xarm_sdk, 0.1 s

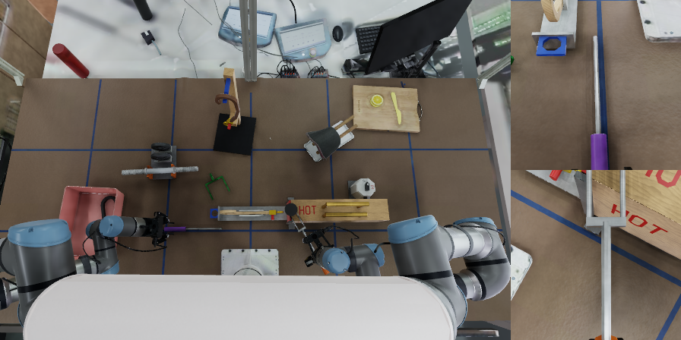R 99 -275 160, 4 2 -100, 47 -88 0, 20. L 211 354 70, 0 -50 -87, -100 0 0, 44. Camera 146 -32 1460, 23 0 -97, -1 -100 0
right.set_servo_cartesian([99.0, -275.4, 159.8, -180.0, -2.4, 28.0])
right.set_gripper_position(198)
left.set_servo_cartesian([210.9, 354.2, 69.8, -179.8, -29.9, -90.2])
left.set_gripper_position(428)

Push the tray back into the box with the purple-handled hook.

right.set_servo_cartesian([98.0, -275.9, 159.7, -180.0, -2.5, 28.0])
right.set_gripper_position(0)
left.set_servo_cartesian([210.8, 351.3, 64.7, -179.8, -29.8, -90.1])
left.set_gripper_position(427)
